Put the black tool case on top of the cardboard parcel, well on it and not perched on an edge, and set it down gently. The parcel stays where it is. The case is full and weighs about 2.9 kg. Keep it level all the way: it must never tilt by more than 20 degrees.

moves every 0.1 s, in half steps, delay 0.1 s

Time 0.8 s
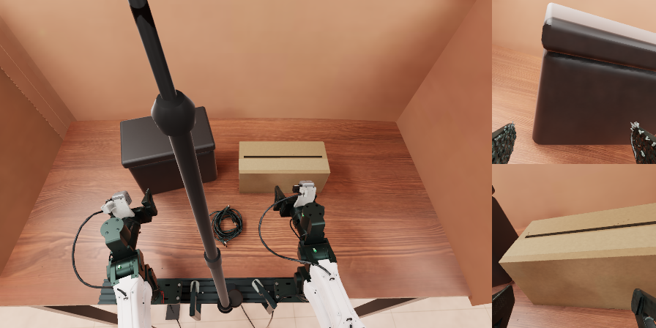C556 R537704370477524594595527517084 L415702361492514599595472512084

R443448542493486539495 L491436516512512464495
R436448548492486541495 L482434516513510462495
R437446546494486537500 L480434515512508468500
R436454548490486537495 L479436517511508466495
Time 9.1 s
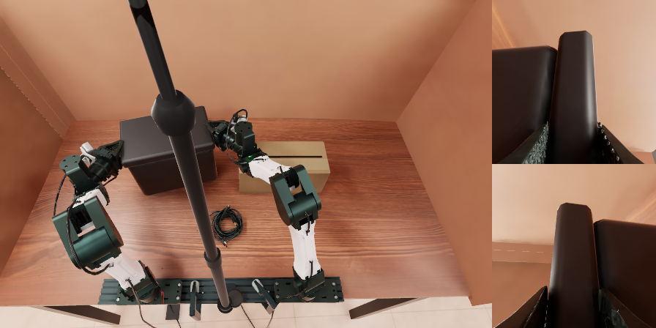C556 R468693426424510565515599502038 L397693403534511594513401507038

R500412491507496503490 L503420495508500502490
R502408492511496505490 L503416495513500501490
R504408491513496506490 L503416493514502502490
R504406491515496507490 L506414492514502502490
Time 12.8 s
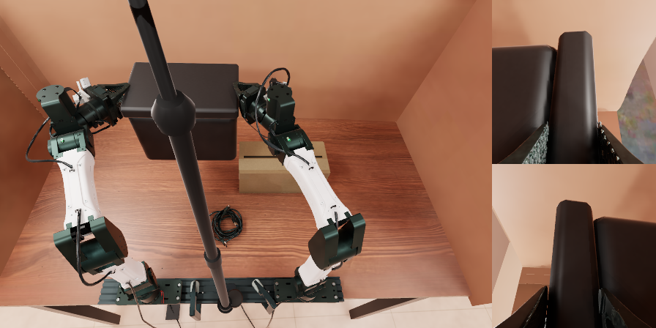C556 R497635410441507581513599501038 L423634407558506581512401499037

R574490516495514496490 L574504534495506502490
R575496519495512496490 L574510534493504501490
R579498521495510497490 L580510532495504502490
R581496520496510498490 L581508531495502502490
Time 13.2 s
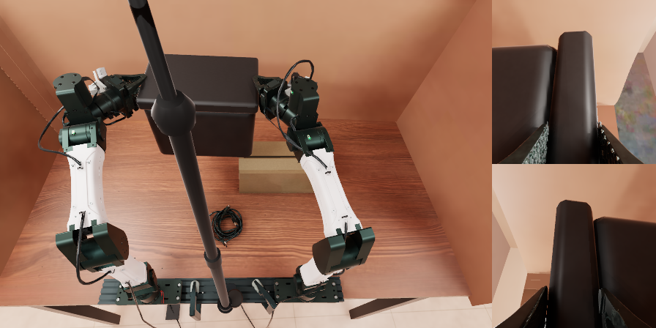C556 R510629409444507582513599500038 L436628408560506580512401499037

R584496519496508498490 L584508528
R586496520498508499490 L587510527
R584498519498506499490 L586512524
R584502519 L588516523
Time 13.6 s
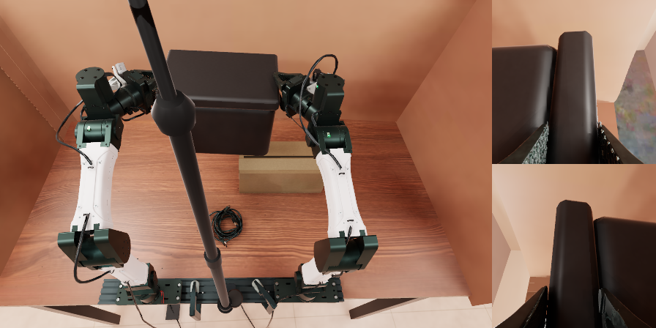C556 R524626408445508583513599500038 L450625408561507579512401499037

R587506521 L591520522
R587508522 L591522522496498505490
R588514525496502498490 L591528522496496505490
R590522530 L594536526494496504490
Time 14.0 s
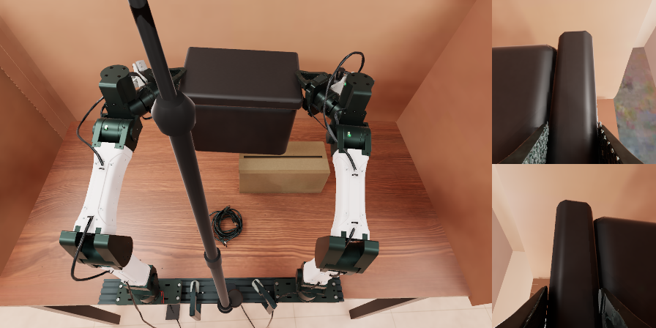C556 R538623407445507583513599501038 L464622406561506579512401498037

R589530537 L590544528493494506490
R590542544493500501490 L590558535493492506490
R592556549493498501490 L592570538490492507490
R593564552490498502490 L593580541490492507490
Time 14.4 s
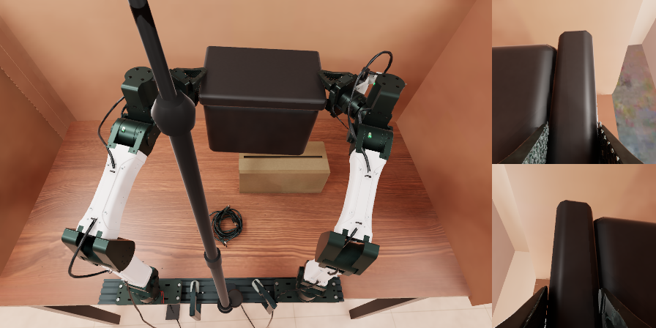C556 R551621404445505583513599503038 L477620403561504579512401496037

R592582553488500501490 L592598545488492508490
R591596555488500501490 L591614546486492507490
R585604555488500503490 L585622546486490507490
R563604555485500504490 L562620546483492508490
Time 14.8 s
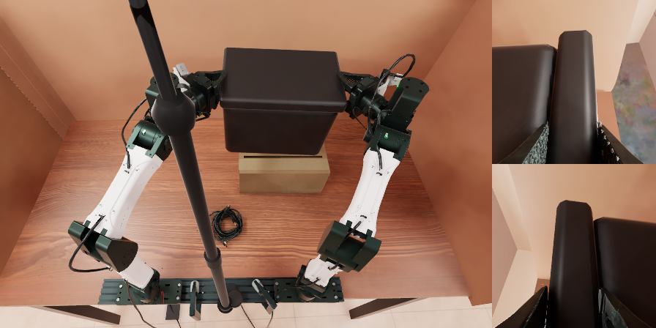C556 R564621404444502583514599507038 L490621402561501579511401493037

R557630557482498505490 L558642547480492510490
R542622557480498506490 L543634546480492510490
R551638552480498506490 L551650543480490510490
R542622548482500505490 L541634541482492511490
